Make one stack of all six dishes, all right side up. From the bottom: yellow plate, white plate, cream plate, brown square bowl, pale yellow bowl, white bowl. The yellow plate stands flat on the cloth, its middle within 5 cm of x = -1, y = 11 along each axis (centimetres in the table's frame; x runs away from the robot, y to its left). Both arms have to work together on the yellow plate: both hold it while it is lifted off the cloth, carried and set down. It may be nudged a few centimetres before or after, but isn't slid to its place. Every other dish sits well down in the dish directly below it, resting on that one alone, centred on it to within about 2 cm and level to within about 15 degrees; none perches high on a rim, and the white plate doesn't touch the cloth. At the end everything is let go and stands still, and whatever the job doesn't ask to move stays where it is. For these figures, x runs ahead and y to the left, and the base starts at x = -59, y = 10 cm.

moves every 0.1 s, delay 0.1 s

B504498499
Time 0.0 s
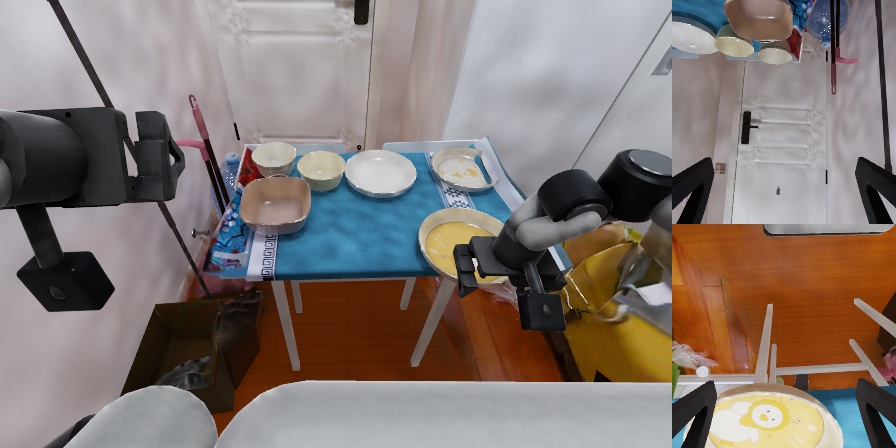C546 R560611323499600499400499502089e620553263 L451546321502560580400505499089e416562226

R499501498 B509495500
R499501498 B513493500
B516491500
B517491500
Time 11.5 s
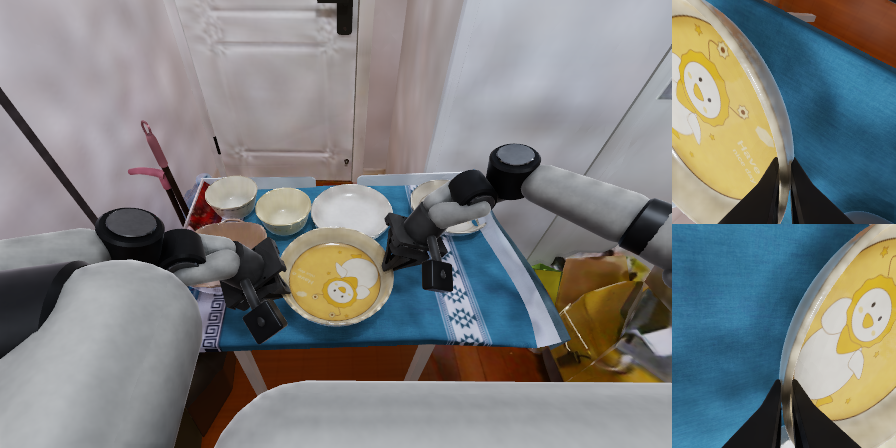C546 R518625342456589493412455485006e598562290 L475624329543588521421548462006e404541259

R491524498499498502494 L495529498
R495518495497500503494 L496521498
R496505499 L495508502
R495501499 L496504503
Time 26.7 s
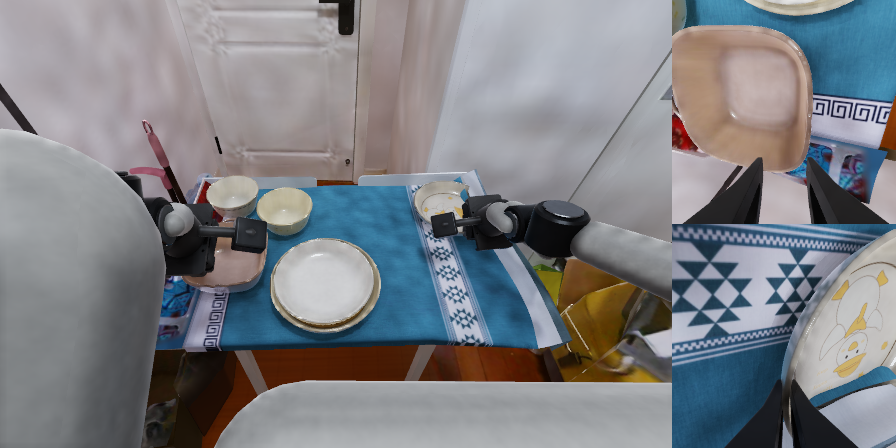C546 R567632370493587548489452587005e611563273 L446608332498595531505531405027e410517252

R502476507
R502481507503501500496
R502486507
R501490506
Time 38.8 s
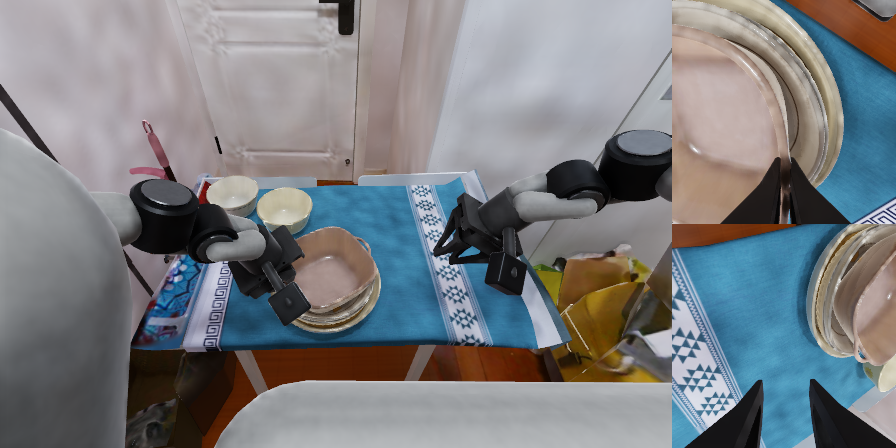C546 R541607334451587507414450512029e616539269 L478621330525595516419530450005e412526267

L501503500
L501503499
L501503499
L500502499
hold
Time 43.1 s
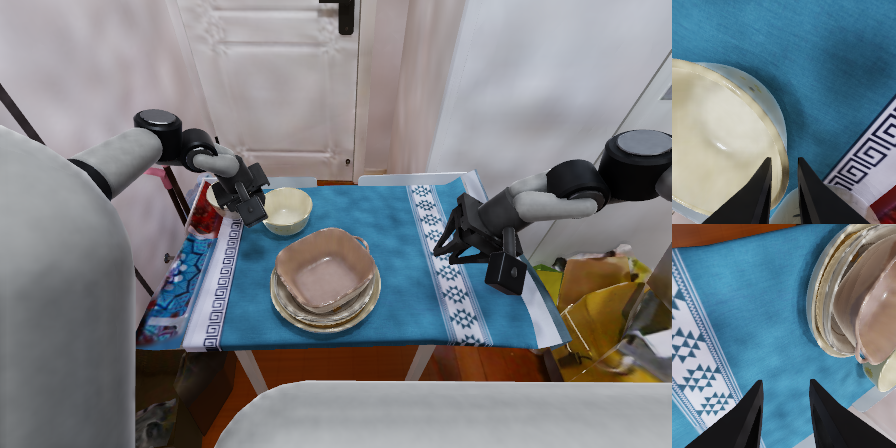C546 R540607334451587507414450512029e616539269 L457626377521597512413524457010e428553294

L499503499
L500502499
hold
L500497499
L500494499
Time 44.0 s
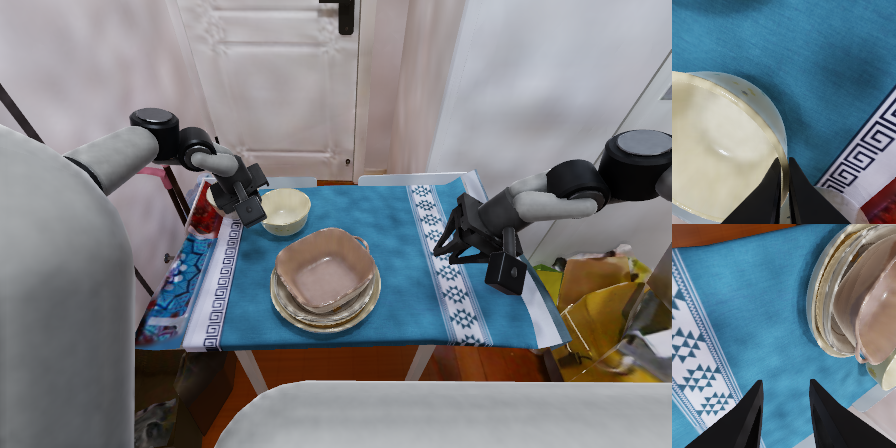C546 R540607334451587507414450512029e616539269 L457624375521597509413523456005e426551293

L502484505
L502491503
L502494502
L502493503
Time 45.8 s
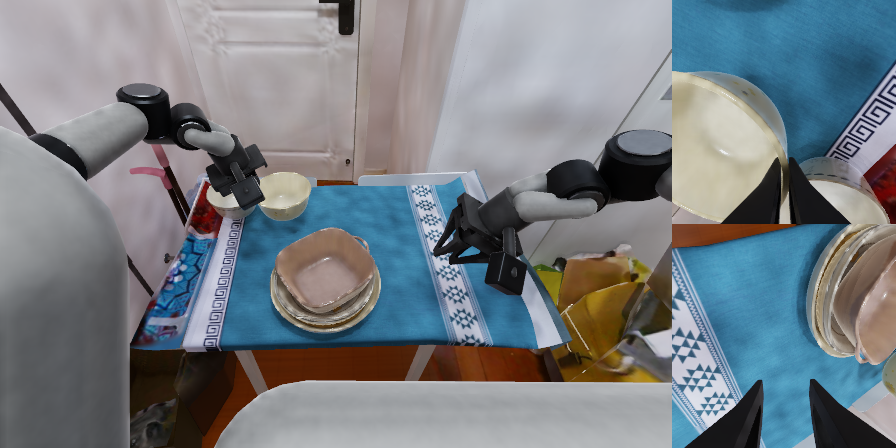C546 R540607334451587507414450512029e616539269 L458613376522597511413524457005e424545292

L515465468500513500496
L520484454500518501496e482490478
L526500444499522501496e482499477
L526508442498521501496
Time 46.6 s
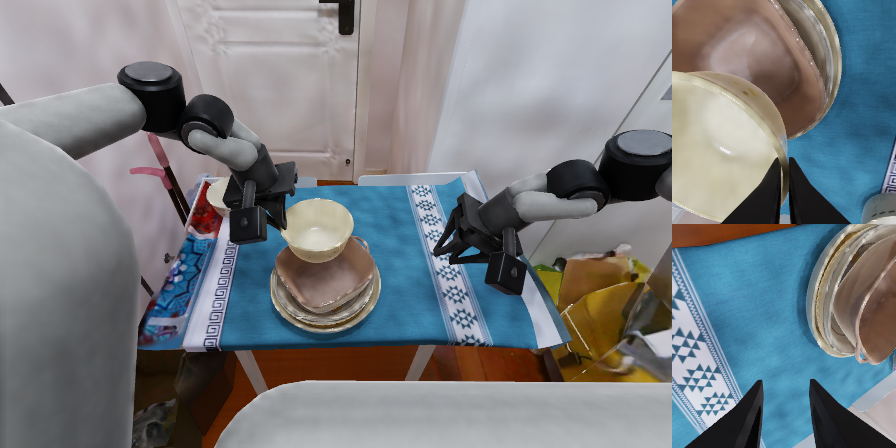C546 R541607334451587507414450512029e616539269 L477602343523597501403523503005e415538280

L501545491e499535499
L502541493
L504528495
L504517499
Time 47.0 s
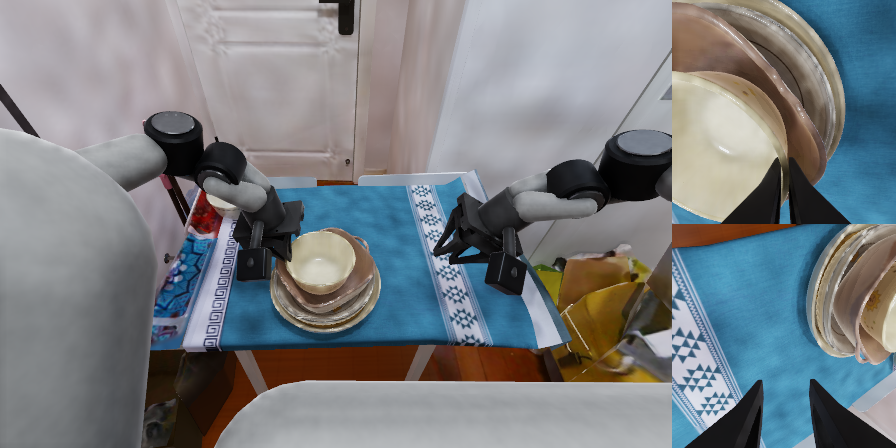C546 R541607334451587507414450512029e616539269 L477617340522598500403522506005e415547279

L502509499
L502505499
L501504498
L501504498
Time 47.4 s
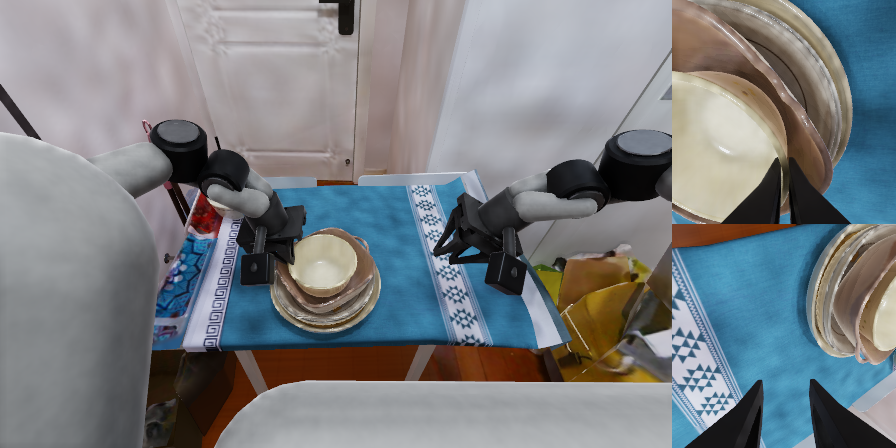C546 R541607334451587507414450512029e616539269 L478618340522597500403522506005e415549279

L501504498
L501504498
L501504497
L500503497
L500502498
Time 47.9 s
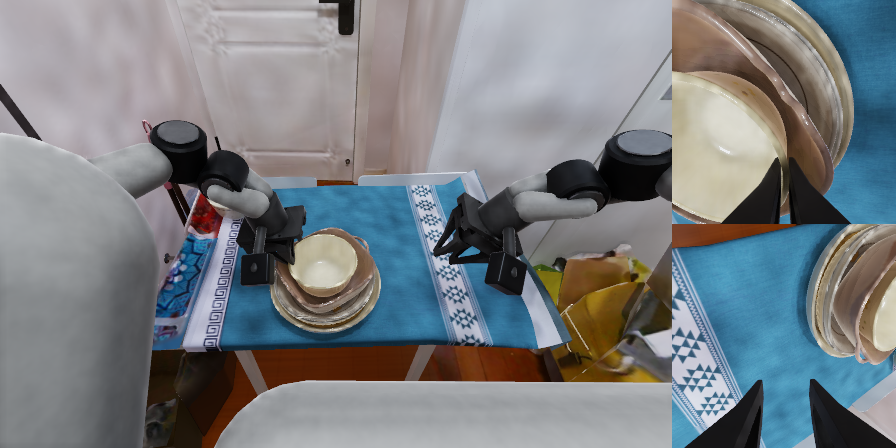C546 R540607334451587507414450512029e616539269 L478619340523597500403523506005e415549279

L500502498
L500502498
L500502498499500500514
L500502498499500500509
L498491499500500500507
L495477501
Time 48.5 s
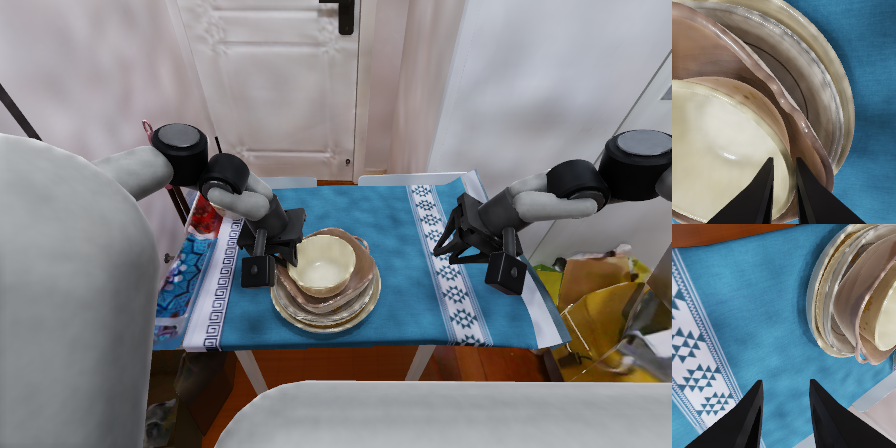C546 R541607334451587507414450512029e616539269 L478620340524597499403524505013e415549279

L486468509501495500500
L480464517501490501500
L468478528501481502504
L459490538501474503500
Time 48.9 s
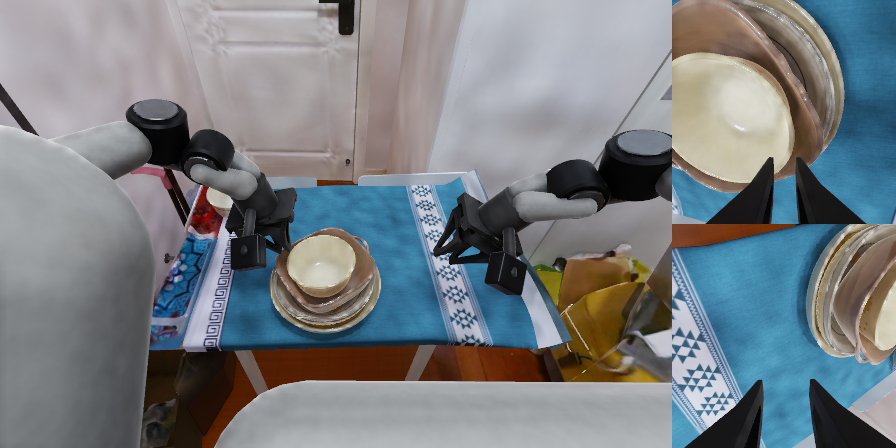C546 R541607334451587507414450512029e616539269 L475609343526597500404526497014e414543278

L455498539500471503506
L458498537500472502500e497504497
L459496538501473501506e498508499
L458499536500472501500
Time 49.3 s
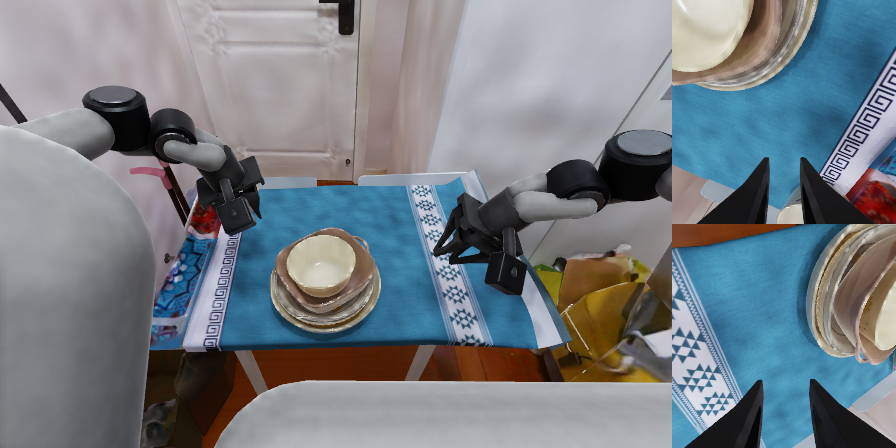C546 R540607334451587507414450512029e616539269 L459607359522597511411525461020e413541277

L459504533498472501506
L462499535499473500500
L463496537500473500505
L464496535500474501500
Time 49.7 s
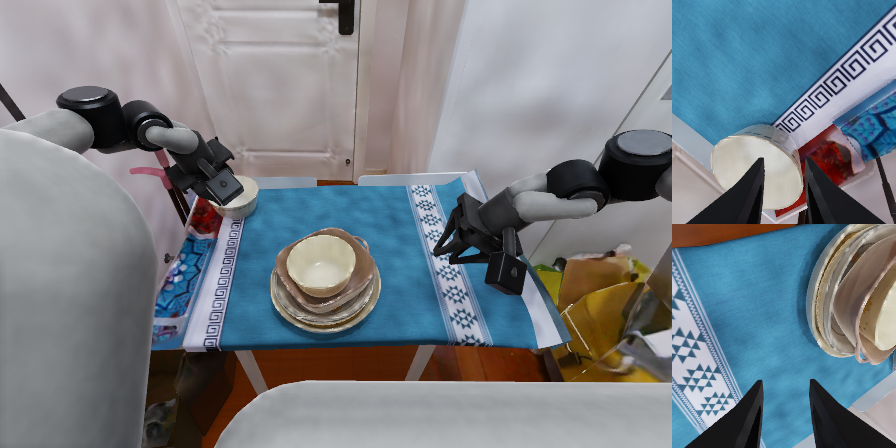C546 R540607334451587507414450512029e616539269 L444609370517597517429524433025e413544279

L473495528500480500500e507513511
L481494522501486500500e506511509
L490497511500492500500
L496502501498497501500
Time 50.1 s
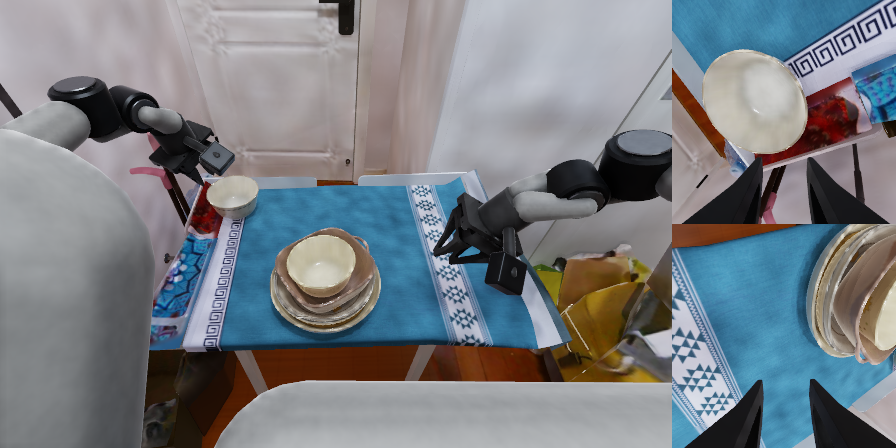C546 R540607334451587507414450512029e616539269 L432607383512597522453525416027e416548283

hold
L498498500
L498499500
L498499500
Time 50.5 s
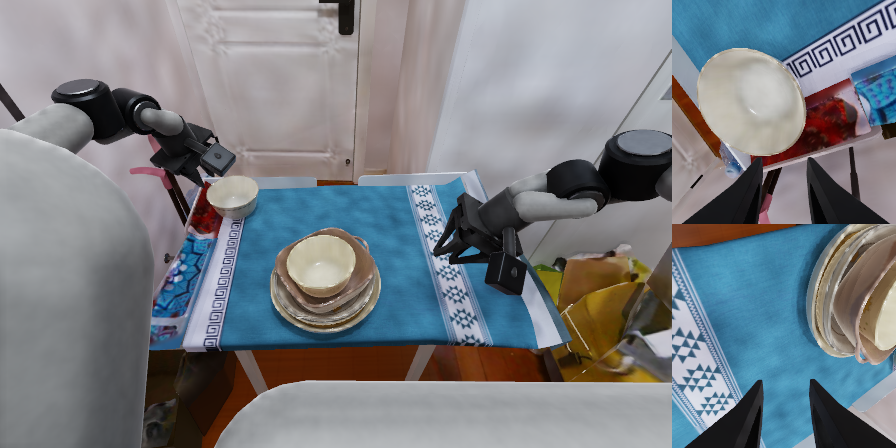C546 R540607334451587507414450512029e616539269 L432608383512597521453524415027e417549283

L498498500
L499498500
hold
hold
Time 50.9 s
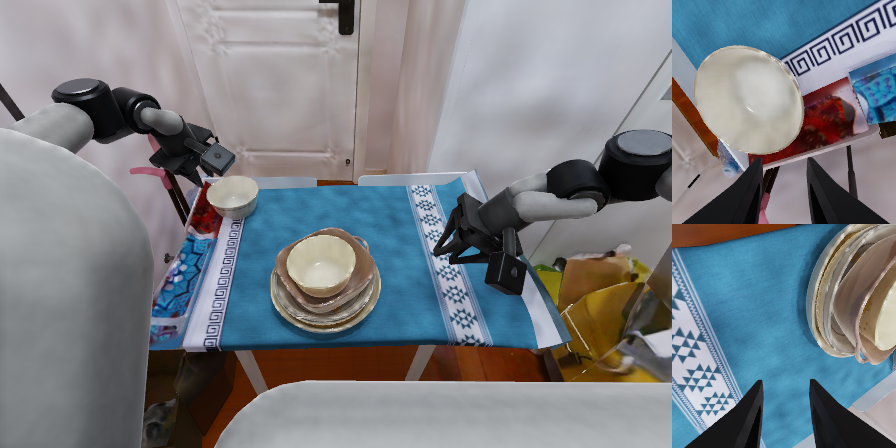C546 R540607334451587507414450512029e616539269 L432608383511597521454524414027e417549283

hold
L500511500
L499522499
L501538499
L503549499
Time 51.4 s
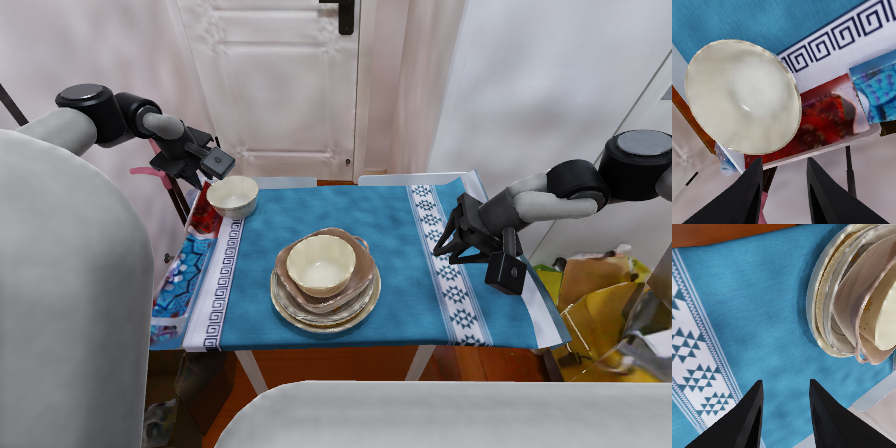C546 R540607334451587507414450512029e616539269 L430612383509597521454523414027e417550284

L505544500
L507532502e510523504
L506514504e506515502
L504504503
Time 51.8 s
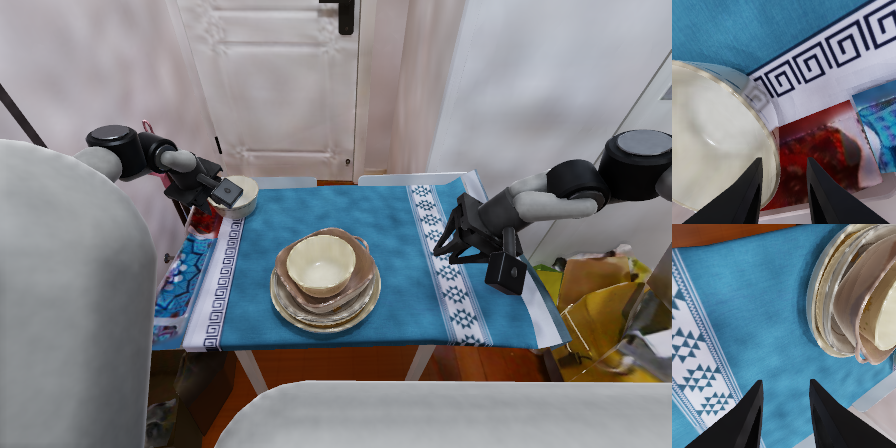C546 R540607334451587507414450512029e616539269 L431627383509598520454522414027e421558286

L502501501501501499473
L500499501501500499473
L499498501501500500485
L500498501
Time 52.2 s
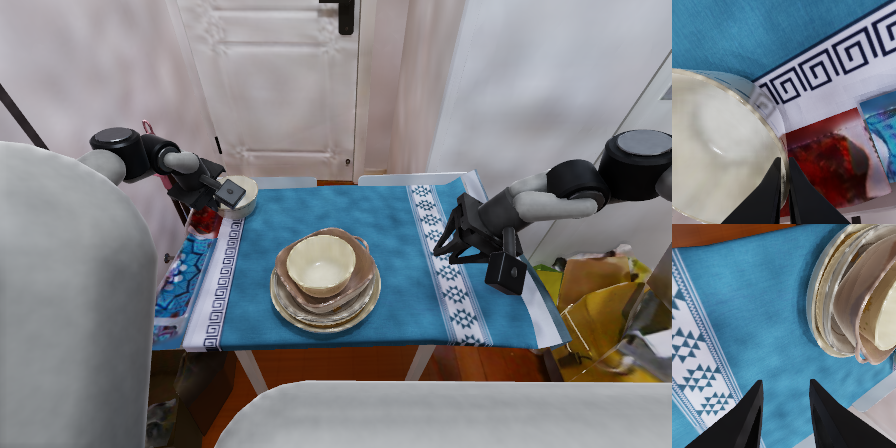C546 R540607334451587507414450512029e616539269 L432628383510597520454523414005e421559286

hold
hold
L500495501
L501491501
L500484501
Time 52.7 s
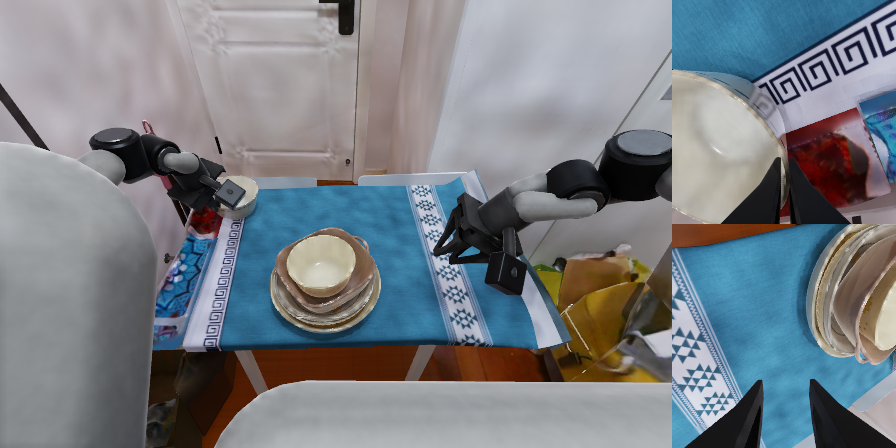C546 R540607334451587507414450512029e616539269 L432627383510597520453523415004e421559286

L500477501
L499477501
L498481501
L499490500
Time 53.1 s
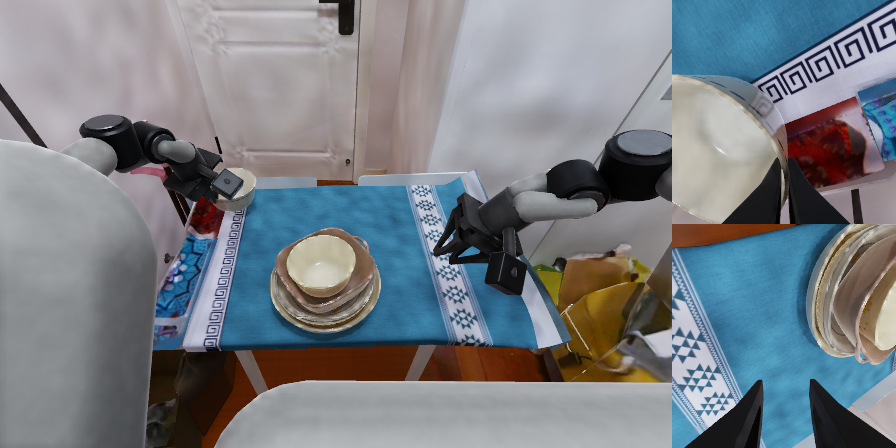C546 R540607334451587507414450512029e616539269 L432621383511597521454524415004e419557285

L499495500
L500497500
L500497500
L500497500
L500497500
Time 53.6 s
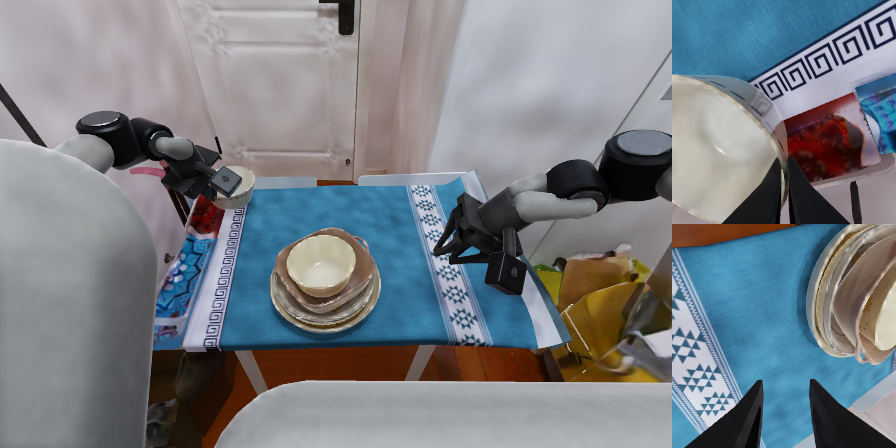C546 R540607334451587507414450512029e616539269 L432620383511597521454524415004e419556284

L500497501
L500498501
hold
hold
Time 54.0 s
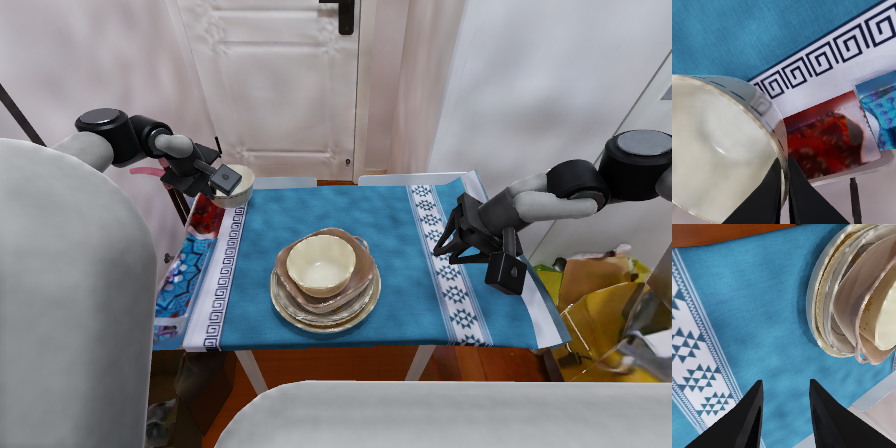C546 R540607334451587507414450512029e616539269 L432619383510597521454523415004e419555284

hold
L501487498
L502474497500501500497
L515466483501507500497
L526467470501511500497
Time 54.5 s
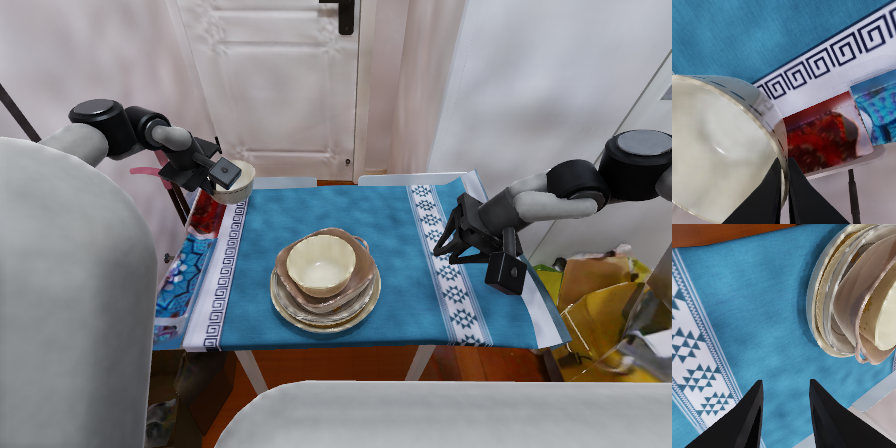C546 R540607334451587507414450512029e616539269 L434613382511597521452524415004e417553282

L536481456500515501497
L536493452499515501497e483483472
L539497450499516500497e487485475
L540496451499516500497
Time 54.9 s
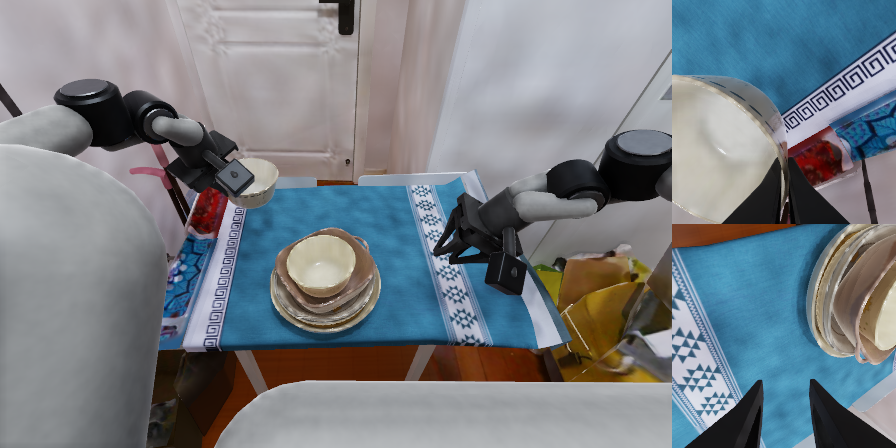C546 R540607334451587507414450512029e616539269 L449603366515597518435524427004e410543273

L541494452500516500497
L542492454500515500497
L543493454500515500497
L545493454500516499497
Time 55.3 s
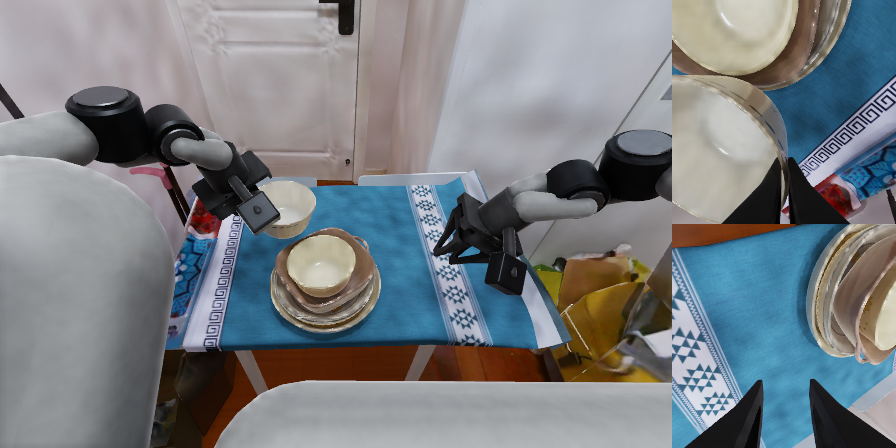C546 R541607334451587507414450512029e616539269 L466601347518597514421523444004e407536267

L533510468501512499497
L520528480501508500497
L508541491
L508541494498501498497
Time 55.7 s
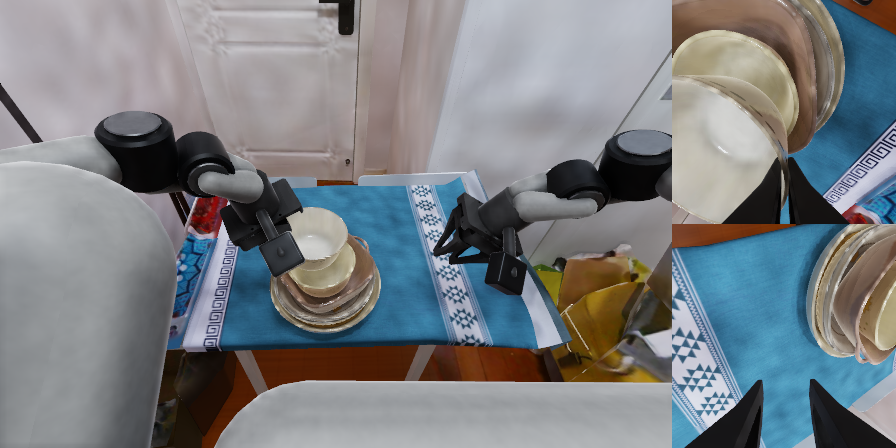C546 R541607334451587507414450512029e616539269 L477606335518598512413521456004e407537265

L505530499
L502521500
L502510499
L501506500
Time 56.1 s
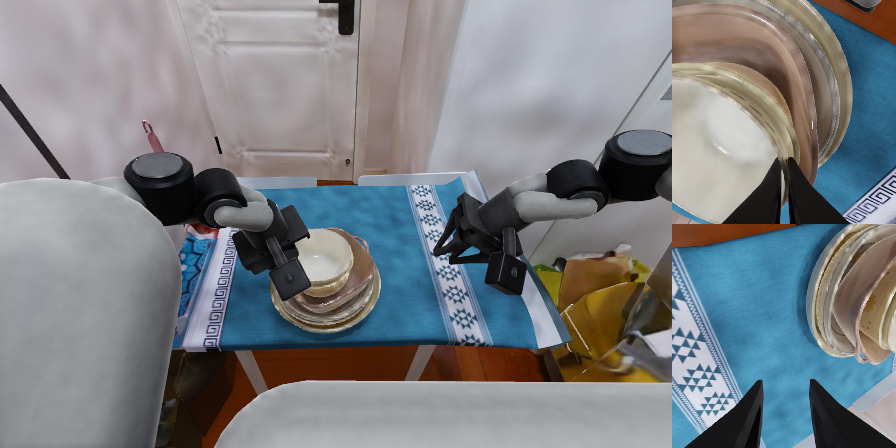C546 R541607334451587507414450512029e616539269 L478615334519597511413522456004e408544266

L501504499
L500503499
L500503499
L501503499
L501503499
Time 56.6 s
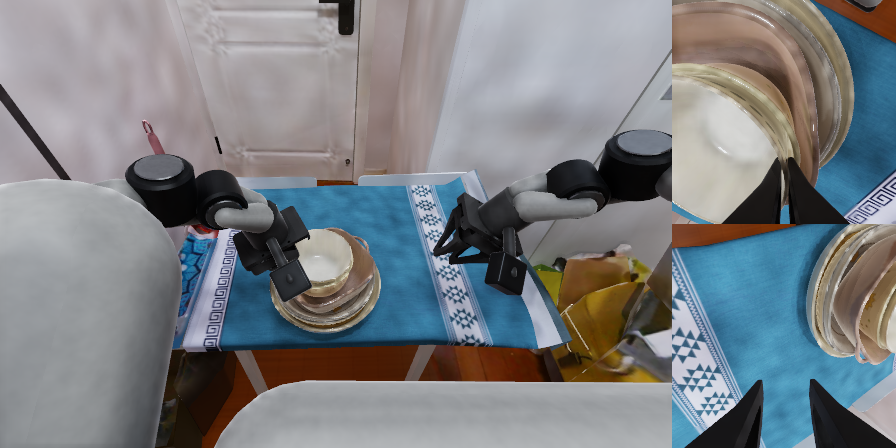C546 R541607334451587507414450512029e616539269 L478616335520597511413523456004e408545266

L500502499
L500502499
L500502499500500500514
L500502499500500500509
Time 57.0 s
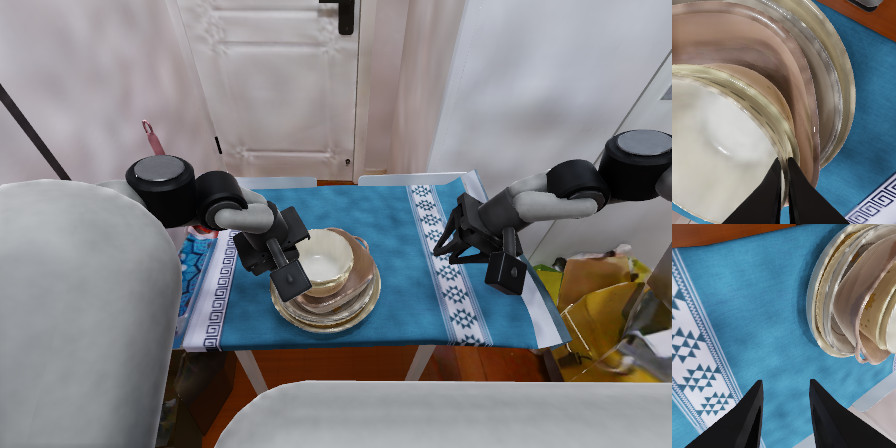C546 R541607334451587507414450512029e616539269 L478616335520597511413523456004e408545266

L498492498500500500507
L496479499
L488467499501501500506
L482460501502501500506
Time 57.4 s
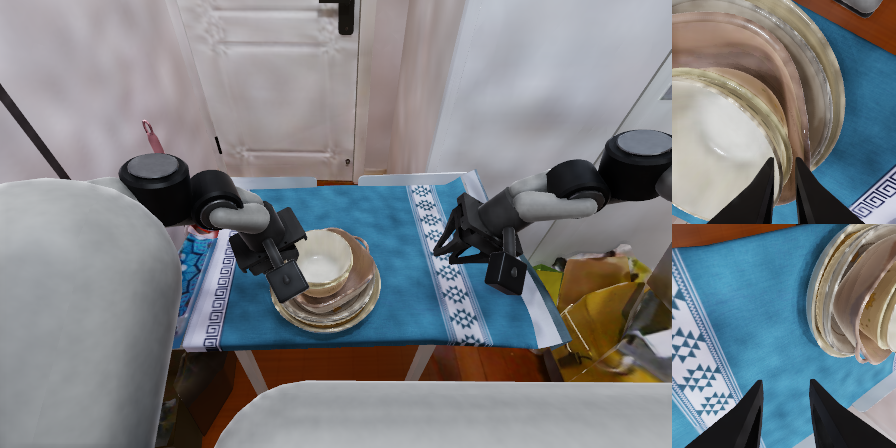C546 R541607334451587507414450512029e616539269 L477613333521597510413523456014e407541265

L465469500501500501523
L455479498501500501520
L457488499501499502520
L467491499501499502510
